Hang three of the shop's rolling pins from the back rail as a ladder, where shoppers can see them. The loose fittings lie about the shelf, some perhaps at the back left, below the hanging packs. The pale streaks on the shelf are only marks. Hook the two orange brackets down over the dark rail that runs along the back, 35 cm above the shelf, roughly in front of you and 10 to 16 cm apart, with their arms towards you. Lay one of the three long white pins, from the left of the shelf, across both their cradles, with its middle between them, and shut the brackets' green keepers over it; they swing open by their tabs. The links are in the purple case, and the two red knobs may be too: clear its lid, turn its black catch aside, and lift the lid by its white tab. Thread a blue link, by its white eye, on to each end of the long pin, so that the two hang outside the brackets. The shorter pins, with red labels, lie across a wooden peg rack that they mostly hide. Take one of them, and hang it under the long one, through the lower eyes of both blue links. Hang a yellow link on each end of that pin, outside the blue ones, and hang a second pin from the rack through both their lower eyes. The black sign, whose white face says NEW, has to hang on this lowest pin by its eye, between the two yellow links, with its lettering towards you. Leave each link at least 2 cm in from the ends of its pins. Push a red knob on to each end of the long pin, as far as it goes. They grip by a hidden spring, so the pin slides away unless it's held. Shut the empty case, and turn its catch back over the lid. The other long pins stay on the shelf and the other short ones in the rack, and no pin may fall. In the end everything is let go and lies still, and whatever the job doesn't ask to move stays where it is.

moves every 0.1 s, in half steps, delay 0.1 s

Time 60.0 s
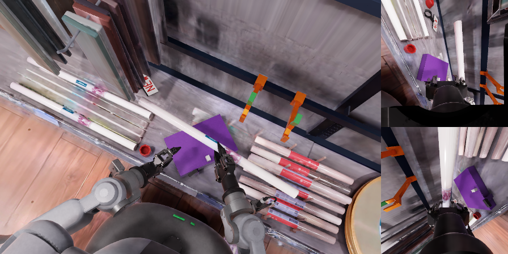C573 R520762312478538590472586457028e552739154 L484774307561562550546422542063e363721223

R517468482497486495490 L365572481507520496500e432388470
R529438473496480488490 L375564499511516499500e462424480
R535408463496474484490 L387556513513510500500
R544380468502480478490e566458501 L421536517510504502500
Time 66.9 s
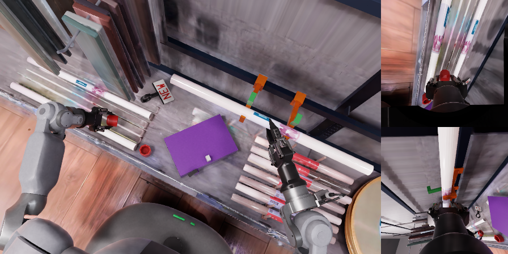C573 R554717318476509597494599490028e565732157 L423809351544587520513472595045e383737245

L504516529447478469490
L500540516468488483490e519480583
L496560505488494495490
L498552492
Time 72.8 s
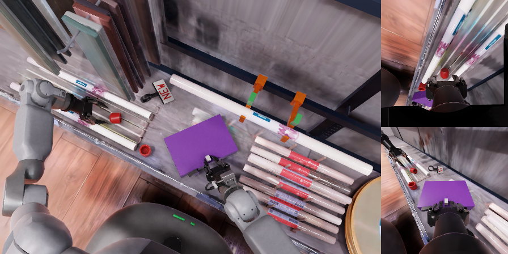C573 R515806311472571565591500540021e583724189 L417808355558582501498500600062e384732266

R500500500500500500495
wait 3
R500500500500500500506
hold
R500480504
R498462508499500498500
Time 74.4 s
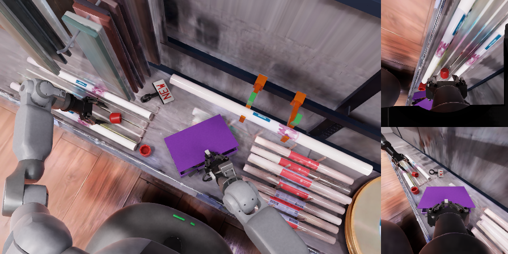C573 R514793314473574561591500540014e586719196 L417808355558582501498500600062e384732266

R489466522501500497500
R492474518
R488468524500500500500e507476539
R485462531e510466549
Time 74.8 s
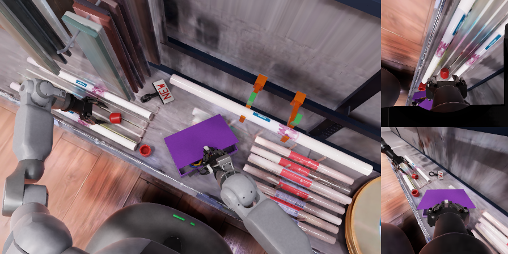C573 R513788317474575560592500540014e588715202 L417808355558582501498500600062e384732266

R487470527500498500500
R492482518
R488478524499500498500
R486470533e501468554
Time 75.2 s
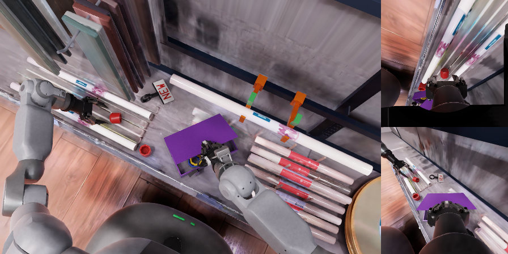C573 R511783321474576559591500540014e589710209 L417808355558582501498500600062e384732266

R484472534500500500500e507458555
R490486519
R490488524
R486482533497500499500e493470551
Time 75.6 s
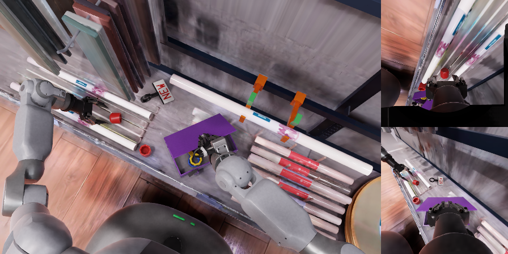C573 R508778327474576559591500540014e589705218 L417808355558582501498500600062e384732266

R486484530e494460553
R491492521
R489496522496500497500
R483492532e483468552
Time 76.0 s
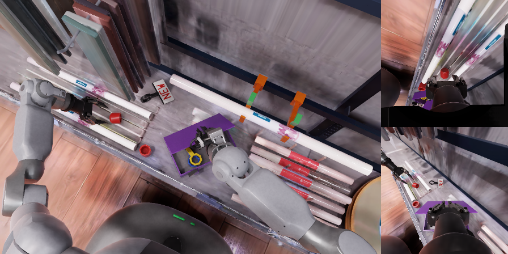C573 R506776332474577558592500540010e588700225 L417808355558582501498500600062e384732266

R480484540497500499500e484456556
R500500500500500500500
R500500500
hold
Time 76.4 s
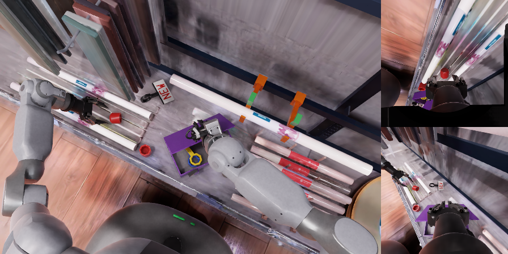C573 R504774336475578557592501540010e586695232 L417808355558582501498500600062e384732266

R498496508
hold
hold
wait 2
R508488480505500502490 L521490493506502503460
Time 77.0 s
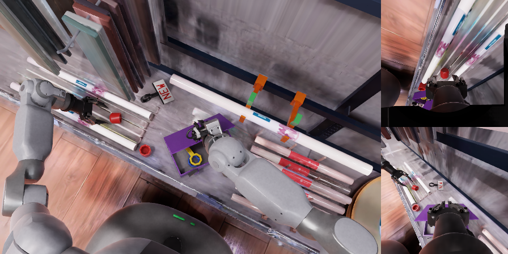C573 R504773337474578558592501540010e587695230 L417808355558582501498500600062e384732265

R516476462514498504490 L542480489514502506460
R532480428523498508500e559480412 L582460479527506508460
R541492406527500513500e565484379 L606444473538508512468
R544528400524500512500 L616430470542512511480
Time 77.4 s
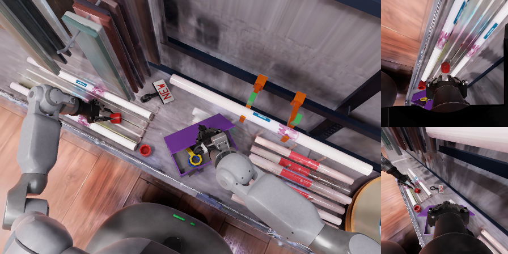C573 R508767327469565570591499541000e594694218 L430802352552584514501483599006e384736252

R538552410523500513500 L608426469542514511494e488506418
R524574447513502507500 L581438477533512507500e478494446
R510586481504502503500 L557456479521510505500
R491550525e477544512 L535470488515504503500
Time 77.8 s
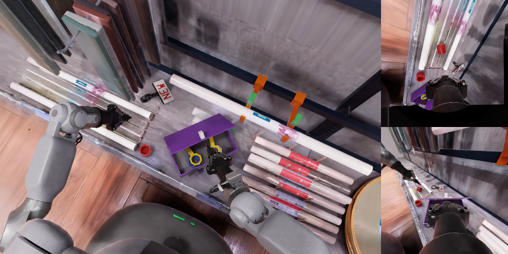C573 R513778317466554577591500540000e598697203 L445792348548583528509463592000e383738239

R483528541e475538525 L532476488513504502500
R480488552 L546460480521508505500e488494473
R480472547 L566440476532512508500e488494461
R486474533 L585414464544520511500
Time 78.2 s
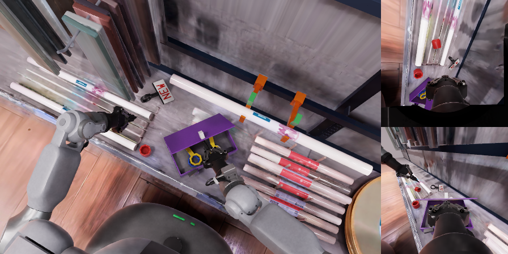C573 R510782323466554577591500541000e594703207 L452785346546580538514451586000e382737234

R491480525 L596394460553522510500
R491484525 L601384455555524509500
R487480532 L601380455553526510500
R487480534 L594380459557526513500
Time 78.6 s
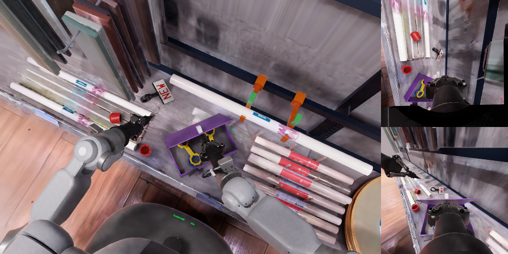C573 R507779328466554577591501541000e593703212 L469764339546566559532425559000e379736226

R487482534 L590378461558528512500
R486484537 L589382459557528513500e492496506
R483484541e481514524 L588380465559528516500e500502521
R490490528e486514512 L592380469559530516500
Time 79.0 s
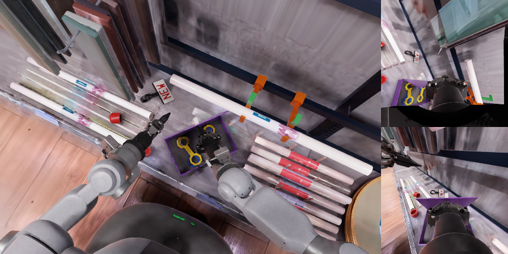C573 R504776335466554577591500541000e591703216 L486740333552542574549414515000e376734227

R495494512 L592380473560530518500
L593386480561532522500
L599388486563536525500
L594406498559534525500e526502600
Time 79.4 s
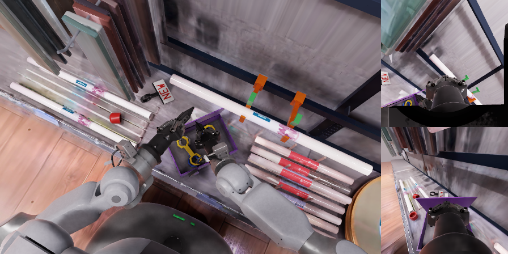C573 R503775337466554577591500540000e589705218 L504715329564517575560428465000e377734241

L589422505552532525500e534500598
L566452510535524520500
L546468510524516515500
L535484506517512511500
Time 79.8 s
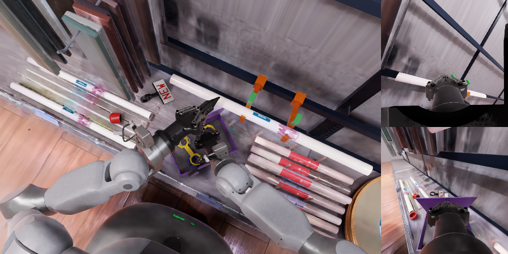C573 R503775337466554577591500540000e589705218 L520701330577505564559454433000e382733260

L531484506514510509500
L555482518521520518500
L585472527533532528500
L593482548533536532500
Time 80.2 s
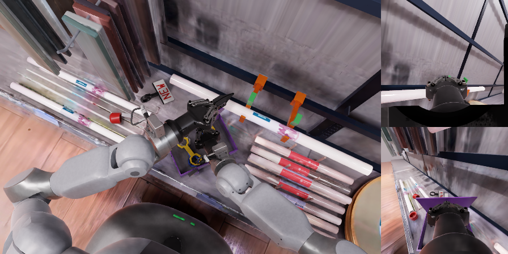C573 R503775337466554577591500541000e589705218 L531696332584506553553472420000e387729273

L598496552530538534500
L571500548520526525500
L548504538512516518500e523436574
L527508513506510511500e506456542
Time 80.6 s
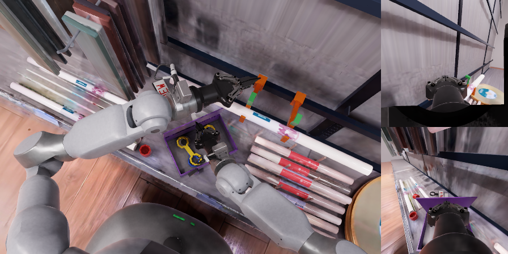C573 R503775337466554577591500541000e589705218 L548694340592515535536497407000e396718294

L506506508
L503508496
L501502497
L501502497
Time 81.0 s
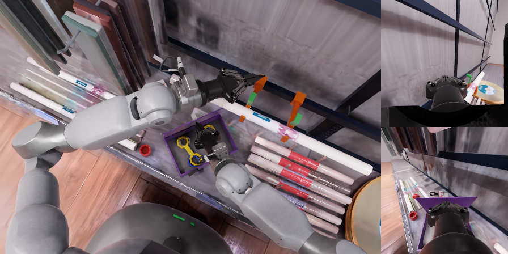C573 R503775337466554577591500540000e590705217 L550695342593518532533500406000e396714298

L501502497
L501502497
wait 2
R509488484 L502520499
R514478467 L502538499
R515508456497494499535 L498542492
R507542453493490499535 L492530486e477488499
R507562449490490498528 L492522484e475484500
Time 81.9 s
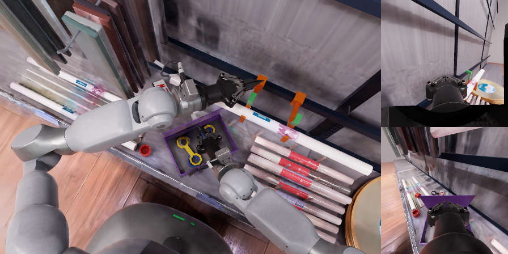C573 R505774332463554576590501543016e592704213 L549701341593518532533500406000e395715297

R504566452489488497509e502510478 L487514475
R504570457486486494500e498512488 L484504466
R506552472488490495500 L488498468
R505532484493494495500 L486496465
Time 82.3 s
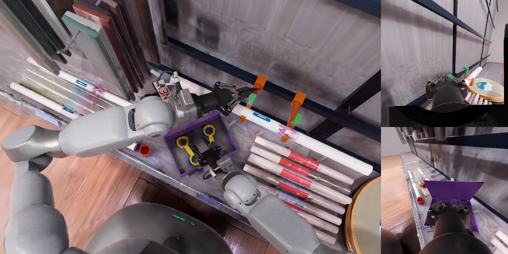C573 R504787323458561568586502551034e592705211 L547704336593518533533501406000e390713296

R500528482493494495500 L481496460e469486494
R497532481493492495500 L479496452e467484493
R498536479490492494500 L480498450
R497552470488494490500 L484502457
